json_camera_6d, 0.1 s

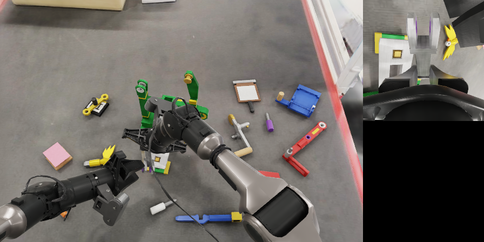R -92 70 797, -44 37 82, -90 -20 -39, 18. L -112 122 729, 70 -14 70, 39 -75 -54, 39. Camera 795, 0 -56 -83
{"right": {"position": [-0.092, 0.070, 0.797], "rotation": [-0.021, 0.906, -0.423, -0.899, -0.202, -0.387], "gripper": 0.018}, "left": {"position": [-0.112, 0.122, 0.729], "rotation": [-0.599, -0.651, 0.466, 0.391, -0.746, -0.540], "gripper": 0.039}}

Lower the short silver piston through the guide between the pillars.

{"right": {"position": [-0.092, 0.070, 0.797], "rotation": [-0.020, 0.906, -0.423, -0.900, -0.200, -0.387], "gripper": 0.000}, "left": {"position": [-0.101, 0.121, 0.737], "rotation": [-0.589, -0.653, 0.475, 0.387, -0.745, -0.544], "gripper": 0.038}}
